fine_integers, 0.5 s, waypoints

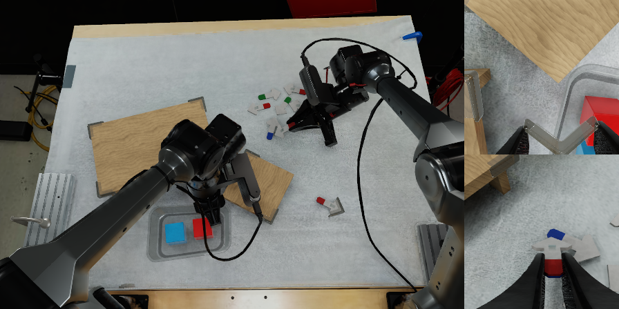R 387 -76 50, -16 74 -65, 97 23 2, 12. L 221 112 90, -1 0 -100, -96 -29 1, 44. Camera 18 48 837, 36 2 -93, -1 -100 -2
38702,-7558,5014,-14659,-18797,-7042,1156,22070,11196,8960,25138,-18680,-153,4377

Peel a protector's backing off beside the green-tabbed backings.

38507,-8121,4287,-14889,-18838,-6796,0,21965,11012,9353,25180,-18728,161,52
